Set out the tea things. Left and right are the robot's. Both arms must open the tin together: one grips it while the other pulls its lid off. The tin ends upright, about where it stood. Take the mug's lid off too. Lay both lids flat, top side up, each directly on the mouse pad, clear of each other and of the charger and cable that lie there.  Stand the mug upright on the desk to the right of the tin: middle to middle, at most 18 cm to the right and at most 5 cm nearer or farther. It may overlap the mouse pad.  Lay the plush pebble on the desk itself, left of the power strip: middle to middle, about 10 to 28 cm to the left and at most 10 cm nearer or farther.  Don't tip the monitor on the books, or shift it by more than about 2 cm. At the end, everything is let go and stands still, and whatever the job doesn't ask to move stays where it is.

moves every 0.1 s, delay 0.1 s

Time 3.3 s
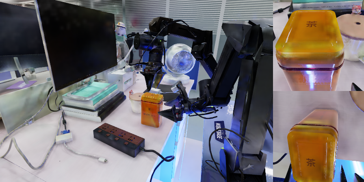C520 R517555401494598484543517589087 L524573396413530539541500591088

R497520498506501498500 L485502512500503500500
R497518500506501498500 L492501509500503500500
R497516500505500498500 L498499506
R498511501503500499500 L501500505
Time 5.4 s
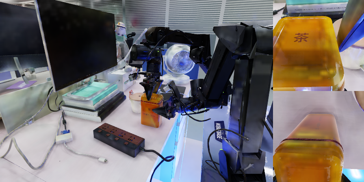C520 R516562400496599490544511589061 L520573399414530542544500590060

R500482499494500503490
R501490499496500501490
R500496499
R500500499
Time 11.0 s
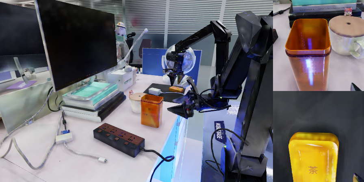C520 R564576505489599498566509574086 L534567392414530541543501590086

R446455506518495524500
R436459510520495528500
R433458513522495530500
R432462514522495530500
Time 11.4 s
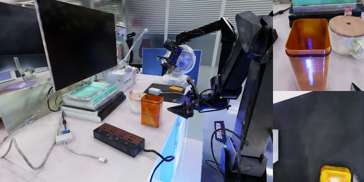C520 R543562507460590519558509581086 L534567392414530541543501590086

R432464514522495529500
R433469515520495526500
R433474514519496524500
R435480513517496522500
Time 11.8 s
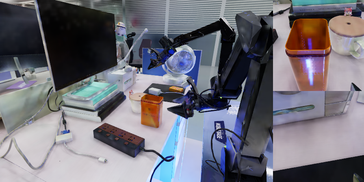C520 R519555512434567535550504586086 L534567392414530541543501590086

R437481513515496521500
R450483511512497516500
R461483508510498513500
R478484504506499509500
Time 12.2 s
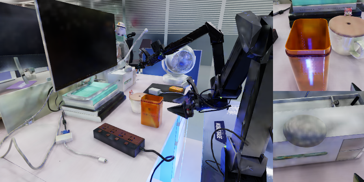C520 R501554516423550541547500588086 L534567392414530541543501590086

R490485502504499506500
R495486501502500504500
R496487501502499504500
R497488500502499503500
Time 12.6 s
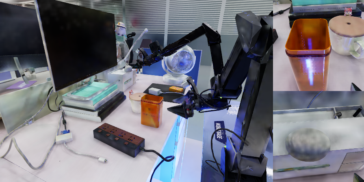C520 R499553517422547542547500588086 L534567392414530541543501590086

R497489500502499503500
R497491500501499503500
R498492499
R499494499
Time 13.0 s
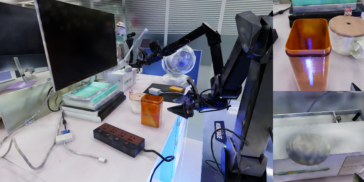C520 R498552517421545542547500588086 L534567392414530541543501590086

R500496499
R500498500
hold
hold
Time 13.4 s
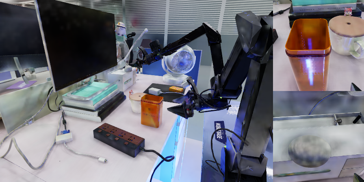C520 R498551517421544541546500589086 L534567392414530541543501590086

hold
R493505500502500504500
R486510501505499508500
R482516504505499509500
R481516506504500508500
R481510508504500508500
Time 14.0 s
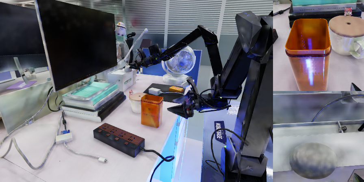C520 R493554518416535542545500589086 L534567392414530541543501590086

R481508509504501507500
R483506509503501506500
R486506508503501505500
R492505505502501503500
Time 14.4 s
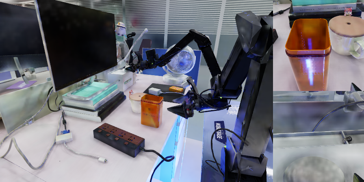C520 R485556521413524544545500589086 L534567392414530541543501590086

R498504502
R500503501
R500503501
R500504501
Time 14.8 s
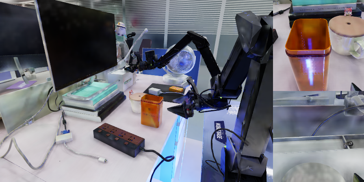C520 R485556521413522544545500589086 L534567392414530541543501590086

R500505501
R500504501
R500503500
hold
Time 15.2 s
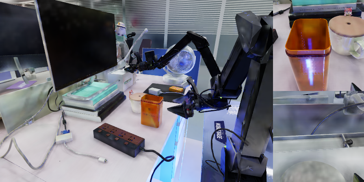C520 R485557522413523544546499589086 L534567392414530541543501590086

hold
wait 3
R500500500500500500460
R500500500500500500460
R500500500500500500460
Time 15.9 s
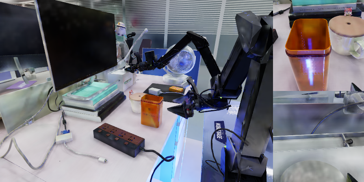C520 R485557522413523545546499589065 L534567392414530541543501590086

R500500500500500500464
R500500500500500500464
R500500500500500500464
R504493498
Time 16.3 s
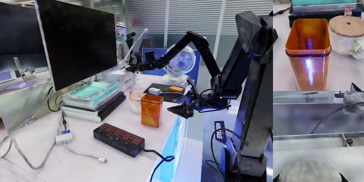C520 R485557522413523545546499589056 L534567392414530541543501590086

R507487497
R509483496
R508482496
R505490497
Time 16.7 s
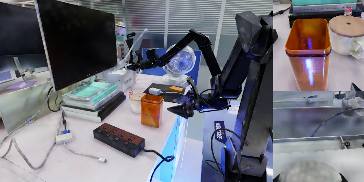C520 R487552520413522545546499589056 L534567392414530541543501590086

R503496498
R502500499
R501499499
R501497499
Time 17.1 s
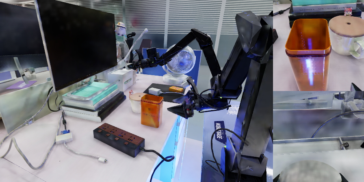C520 R487552520414523545546499589056 L534567392414530541543501590086

R501497500
R501497500
hold
hold
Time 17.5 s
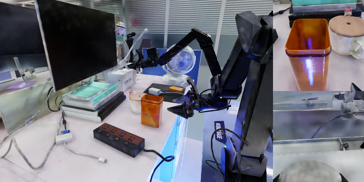C520 R488552520414523545546499589056 L534567392414530541543501590086

hold
hold
R510498485499494498490 L499493497502506496488
R520496470498488496490 L498486495504511492488
R526492450499480494490 L497478494507520486493
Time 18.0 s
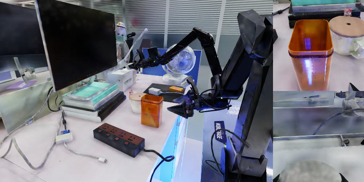C520 R492551515412526539540500591056 L534564390417532546547496588076

R528492438499474493490 L498474493508526482500
R522495428500469492490 L497471495508530480500
R516497423500467492490 L498473496506532479500
R508501420501465492490 L495477499504532477500
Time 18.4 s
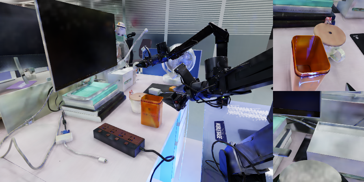C520 R501546490406533506506499600056 L529552386444541572566470569075

R503502421502464493490 L493476504505531475500
R500502421502463494490 L487479511504528472500
R499498421503463495490 L483480515504526470500
R499499421502463495490 L479485520502521470500
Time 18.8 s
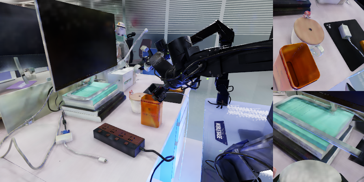C520 R501545464413539470466498594056 L521544388478550584568447550075

R500503422502463494490 L476487522500517471500
R501504425502464493490 L474489523499514472500
R503503428502466494490 L472490522499512472500
R504503444501473495490 L473489522498512472500
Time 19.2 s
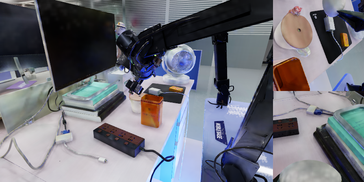C520 R499543432441546434425498566056 L505540397514555582549424543075

R505504458501479495490 L472489522498511471500
R504504479500488497490 L479489524499510473500
R504504492499495498490 L486489525500509475500
R502503497499498498490 L500489522501506484500
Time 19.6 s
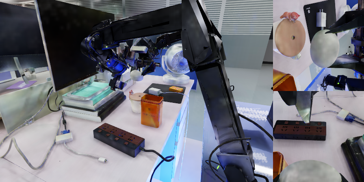C520 R500544422454549426415499552056 L491539407538552577528415544075

R501502498 L511491518503504491500
R501502498 L511489512504502495500
R501503498 L505491506504501497500
R501502498 L503493503504501497500
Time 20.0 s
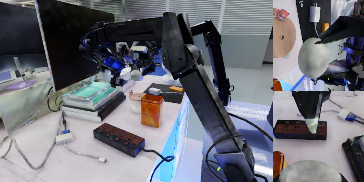C520 R500544422455549425414501552056 L494538412543550575524414545075

L502493502504501498500
L502493502504501498500
L502492501504501498500
L502494501503501498500
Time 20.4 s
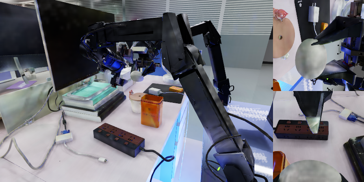C520 R500544422456549425414501551056 L494537412544549576523413543075

L502497500
L501499500
hold
hold
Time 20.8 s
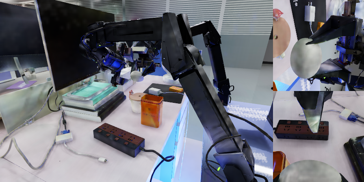C520 R500544422456549425414501551056 L495537412545547576522412542075

hold
hold
L503504507
L505510514
L507513518
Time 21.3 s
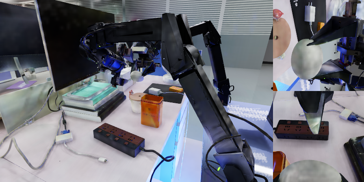C520 R500544421456549425414501551056 L495538413545547576522412541075

L509511519
L508510518
L507508517
L506507515
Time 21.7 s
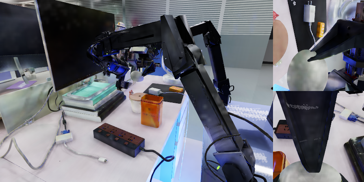C520 R500544421456549425414501551056 L499543421546546576521411541075

L505506513
L501503508
L499500503
L498499500499498502460
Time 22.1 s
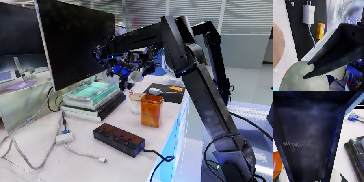C520 R500544421456549425414501551056 L501545424546546576521411541075

L498499500499498502460
L498499500500499502460
L498498500500499502476
L499498501500499502480
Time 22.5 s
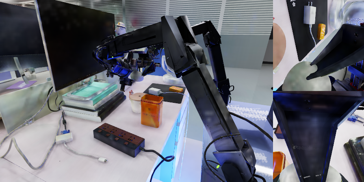C520 R500544421456549425414501551056 L501545424546547576521412542040

L499498501500499501480
L499499501501500501480
hold
hold
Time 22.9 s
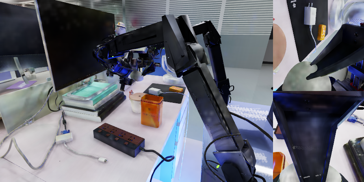C520 R500544422456548424414500551056 L501545424545547576522412542040

hold
hold
hold
R501501500500500500531
R501501500500500500531
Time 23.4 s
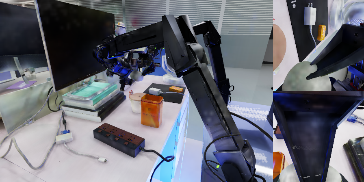C520 R500544422456549425414501551059 L501545424545547576522412542040

R501501500500500500525
R498497501500500502506 L501500498
R498497501 L502500498
R498497501 L502500499
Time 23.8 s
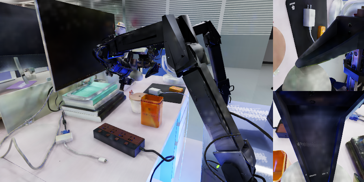C520 R500545421457549424414502551086 L500545424544547577523412541040

R498498501
R500497502
R501497503
R507491512 L494493488
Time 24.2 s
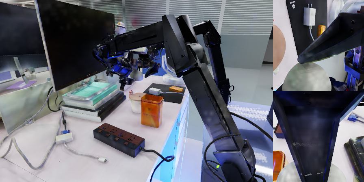C520 R500545422456549425414501551086 L500545424545547576522412541040

R513486521 L487487477
R520485527505499497500 L480485462498494499490
R524489528510499494500 L479488453496489499490
R528504522520500487500 L483497449492478498490
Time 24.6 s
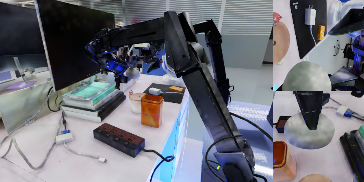C520 R505539431457554427414501551086 L494539412540547579518412543040

R528516519528501483500 L485507448490470498490
R526526514532501480500 L483514452488464498490
R524532512533501478500 L482516456488462499490
R518536511533501479500 L482517457488461498490
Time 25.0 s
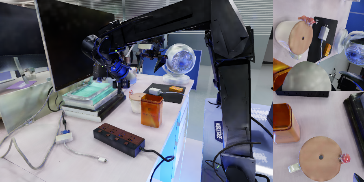C520 R514545437471584454415499553086 L491542392509557582495419558040

R512537510532501480500 L482517456488461498490
R500536508524502485500 L481517454488460497490
R490534506516502489500 L482518452488460497490
R486526504508502494500 L483519450488460497490
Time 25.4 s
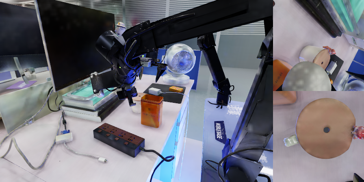C520 R513558438488598482414499552086 L487547375475569568464428559040

R487519502504502497500 L483520448488460497490
R494509500 L483524444489460497490
R498504500 L483528440489460496490
R501502501 L484534436491462494490
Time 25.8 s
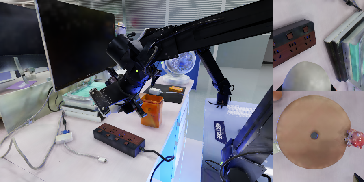C520 R510562439489598485415499553086 L483555356453578540435438545040

R501502502 L485538435492465494490
R501502502 L486542435493469494490
R502502501 L486543438495472494490
R502501501 L489544451496478496490
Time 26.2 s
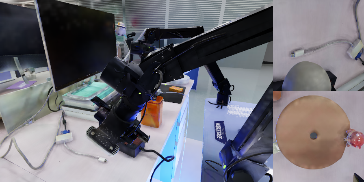C520 R510562439489598485415499553086 L479568335450585518418447523040

L491544464496484497490
L494536479497491499490
L495528488497495501490
L496519494498497502490
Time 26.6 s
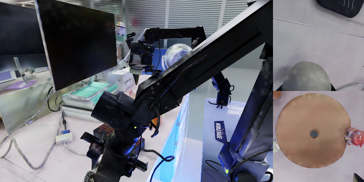C520 R510563439490598486415499553086 L477583325452587509413451510040

L497515494498497501490
L497508494498497501490
L498505495498498500490
L499503495498498500518
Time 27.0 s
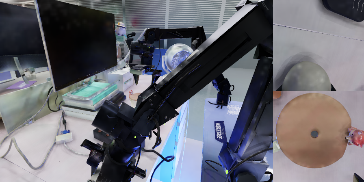C520 R510563439490598486415499553086 L476587324451587509414450510040

L500503495498498500518
L500503495498497500514
L500503495498497500500
L500503495498498499500
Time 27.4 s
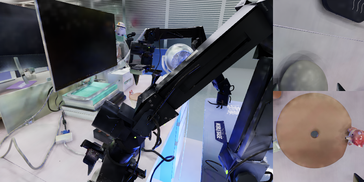C520 R510563439490598486415499553086 L476587324450586508414450509057

L500502497
L500501498
hold
hold
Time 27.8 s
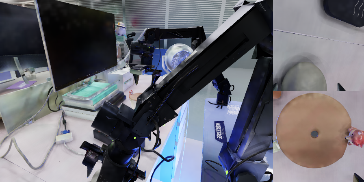C520 R510563439490598486415499553086 L476588323451587507414450509057

hold
hold
R499508501 L506487499500500500514
R498517501 L512474499500500500514
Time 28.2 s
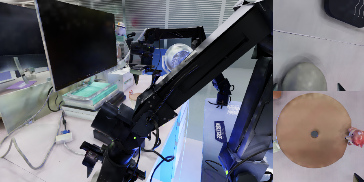C520 R510563439490599486415499553086 L477587323451587506413451509060

R497520501 L518464499495504504508
R496517501 L523462499490508505500
R497514501 L526471500478520512516
R498512500 L526479501468530518516
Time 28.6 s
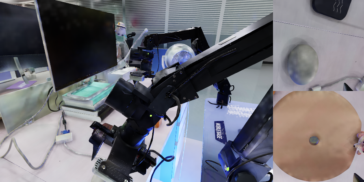C520 R510572439492599486415500553086 L484572323443582502420444523077

R498508500 L523484501461535523509
R497504500 L517483502460536525500
R498500500 L515483502460536526500
R499498500 L516483503459537526500
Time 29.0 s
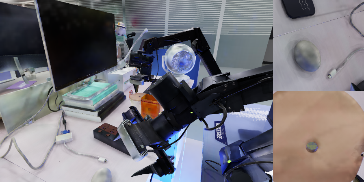C520 R510575439491599486415500553086 L494567324420560499461450578086

R499498500 L516483505460536525500
R499497500 L516484507461535524500
R499497500 L513489507469528518500
R499497500 L511494507476522513500
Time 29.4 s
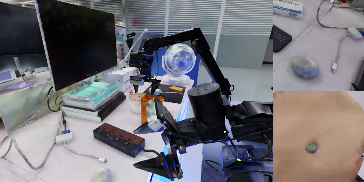C520 R510575439491599486415500553086 L500561324407534512507487599086

R500498500 L506498506486513506500
L502500506494507502500
L500501505498504501500
L500500504499503501500
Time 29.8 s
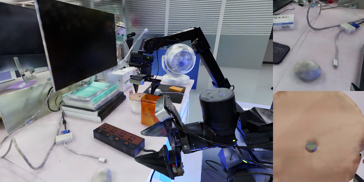C520 R510574439490599486415499553086 L501561325407532517517499599086

L500499503
L500498503
L500498502
L499498501
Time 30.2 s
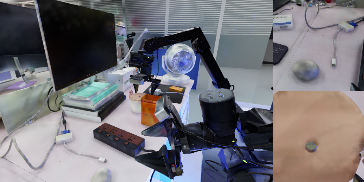C520 R510574439490599486415499553086 L502561325407532518519500598086

hold
hold
hold
hold
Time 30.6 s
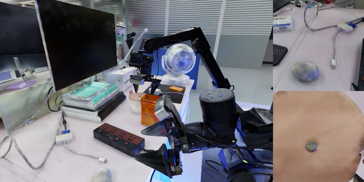C520 R510574439490599486415499553086 L501561325407531519519500598086

hold
R499500500
R498500499499501501500
R498500498
R498500497498500501500
R498500496
R498500496
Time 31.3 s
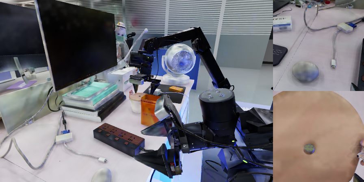C520 R509574438489598485416499554086 L501561325407531519519500598086

R498500497498500501500
R498501496
R499501497
R499500498
